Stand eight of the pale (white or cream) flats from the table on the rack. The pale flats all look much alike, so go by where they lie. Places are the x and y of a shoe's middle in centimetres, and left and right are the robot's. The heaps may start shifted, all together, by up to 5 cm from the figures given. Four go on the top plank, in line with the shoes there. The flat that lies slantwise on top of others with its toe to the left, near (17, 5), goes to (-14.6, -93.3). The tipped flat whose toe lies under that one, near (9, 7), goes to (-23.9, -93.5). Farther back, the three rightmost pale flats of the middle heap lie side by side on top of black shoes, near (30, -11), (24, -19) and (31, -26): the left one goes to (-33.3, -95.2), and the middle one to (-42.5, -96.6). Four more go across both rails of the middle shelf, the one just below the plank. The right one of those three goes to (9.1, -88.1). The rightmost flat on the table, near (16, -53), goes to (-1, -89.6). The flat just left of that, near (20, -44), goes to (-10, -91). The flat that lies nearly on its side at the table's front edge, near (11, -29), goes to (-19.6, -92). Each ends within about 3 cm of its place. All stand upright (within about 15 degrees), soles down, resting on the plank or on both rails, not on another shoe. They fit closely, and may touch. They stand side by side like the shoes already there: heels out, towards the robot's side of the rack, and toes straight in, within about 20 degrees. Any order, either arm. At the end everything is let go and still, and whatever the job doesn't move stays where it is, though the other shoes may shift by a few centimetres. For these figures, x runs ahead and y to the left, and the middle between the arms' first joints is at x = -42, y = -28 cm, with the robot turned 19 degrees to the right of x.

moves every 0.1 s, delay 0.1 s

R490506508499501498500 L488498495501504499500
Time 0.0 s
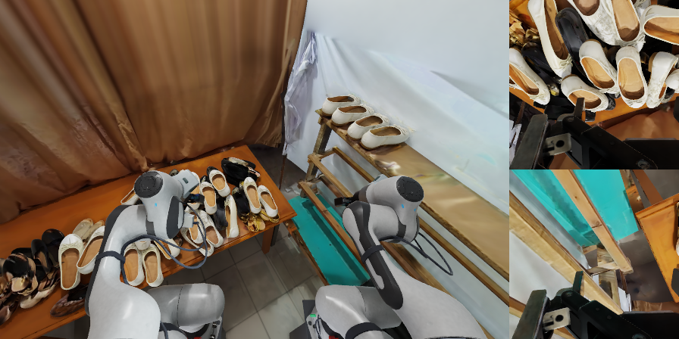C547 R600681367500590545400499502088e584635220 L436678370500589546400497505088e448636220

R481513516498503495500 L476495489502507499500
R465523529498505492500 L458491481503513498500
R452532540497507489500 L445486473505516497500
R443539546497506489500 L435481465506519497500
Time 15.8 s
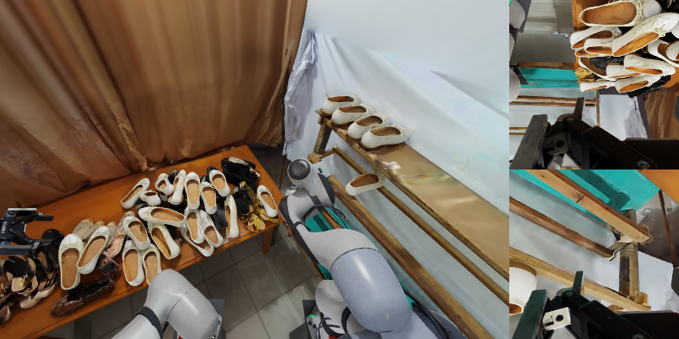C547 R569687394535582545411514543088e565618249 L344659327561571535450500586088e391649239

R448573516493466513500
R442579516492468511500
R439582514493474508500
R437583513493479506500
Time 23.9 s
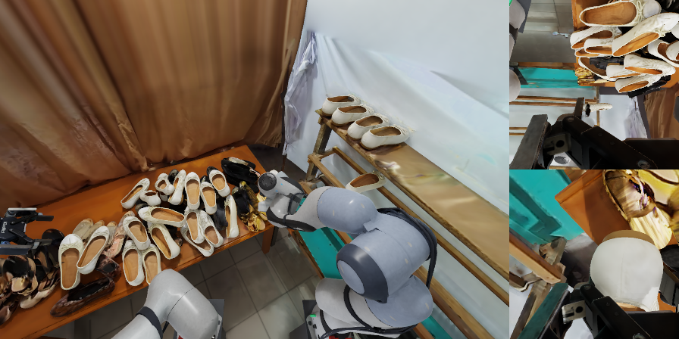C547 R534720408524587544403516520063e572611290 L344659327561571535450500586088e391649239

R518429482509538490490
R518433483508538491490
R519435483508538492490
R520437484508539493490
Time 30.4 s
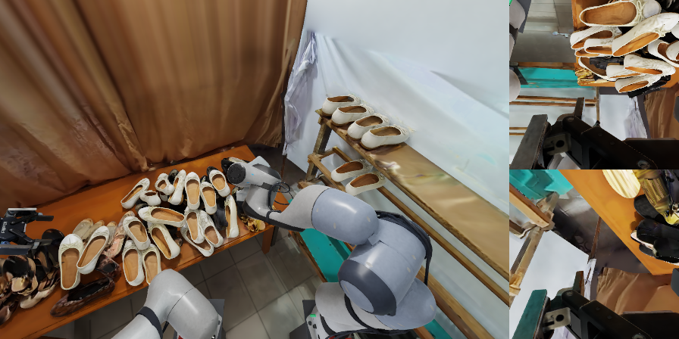C547 R509694412524577559403521513088e570611289 L344659327561571535450500586088e391649239

R413546517493470503500
R410544519493471503500
R411541520493474504500
R415539520493476504500
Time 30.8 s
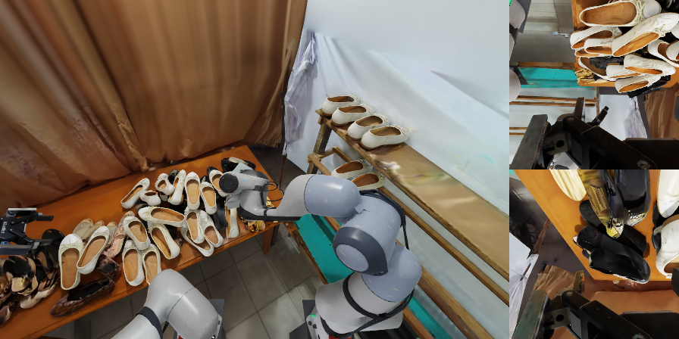C547 R485707414505579561403520483088e571616308 L344659327561571535450500586088e391649239

R430531518495480503500
R443523516496484502500
R464510512498490501500
R480500509499494501500
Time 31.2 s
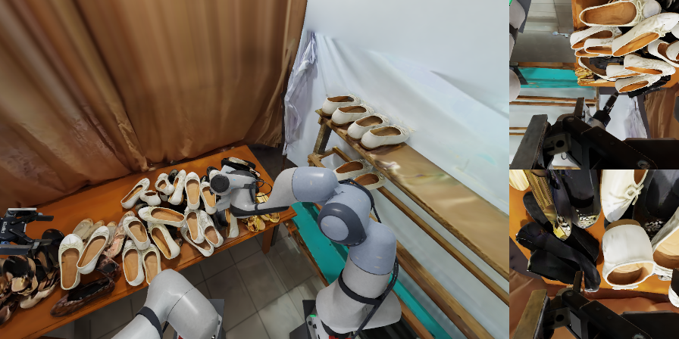C547 R465719417493582557408516464088e567626326 L344659327561571535450500586088e391649239

R492493507500496501500
R498490505
R499490504
R499491503
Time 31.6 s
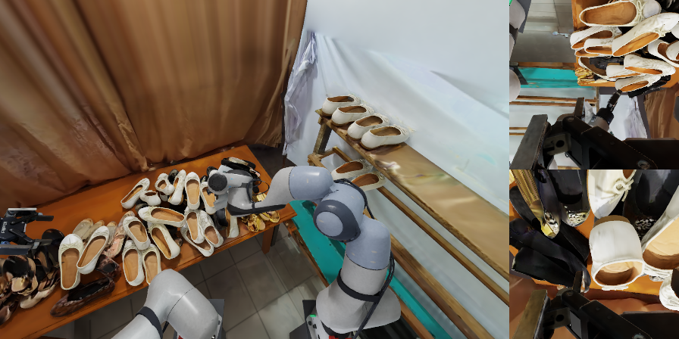C547 R462720419491582556409515462088e566629329 L344659327561571535450500586088e391649239

R500493502
R501495500
R502497499
R502498498
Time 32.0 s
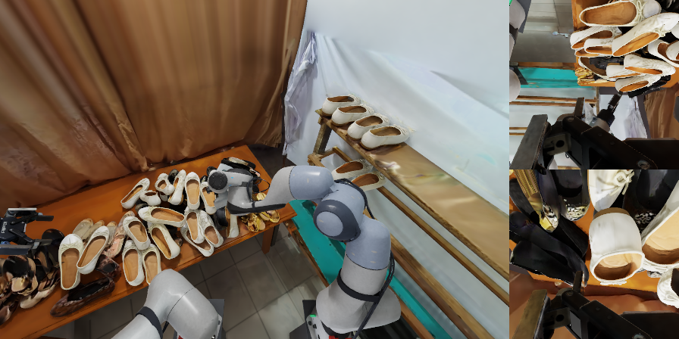C547 R461718420489582556410516460088e566629329 L344659327561571535450500586088e391649239

R502499497
R502499496
R502500496
R502501497
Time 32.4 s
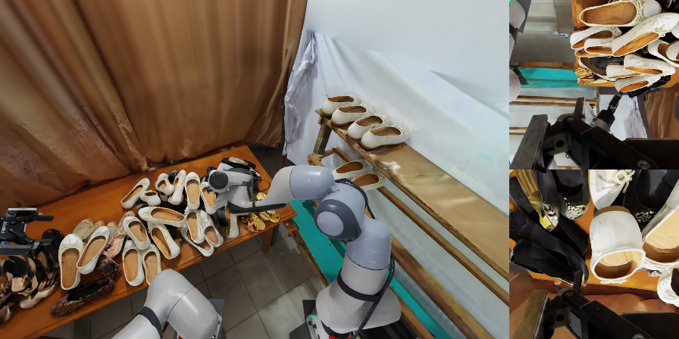C547 R461718420489582556410515460088e566628329 L344659327561571535450500586088e391649239

R502501497
R503501497
R503501498
R502500498
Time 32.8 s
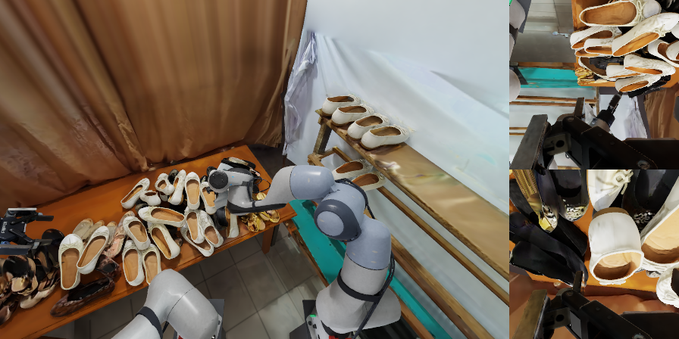C547 R461718420489582556410515460088e566628329 L344659327561571535450500586088e391649239

R502499499
R501499500
R501499500
hold
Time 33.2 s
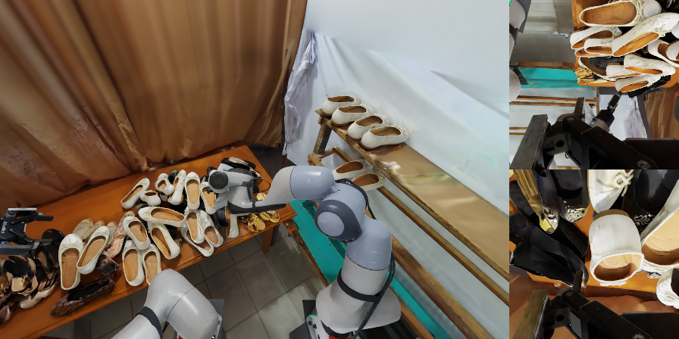C547 R461718419489582556410515460088e566628329 L344659327561571535450500586088e391649239

hold
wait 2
R499512508501500499500
R498525515501499498500
R496539523502499498500
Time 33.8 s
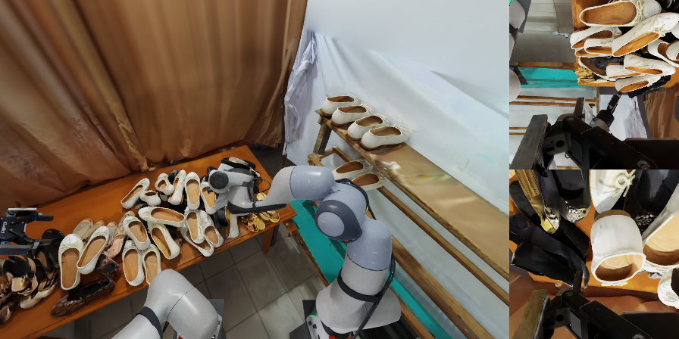C547 R462718420490582556410516460088e566628329 L344659327561571535450500586088e391649239

R490549529503497498500
R484550529502497500500
R480546528
R480534523
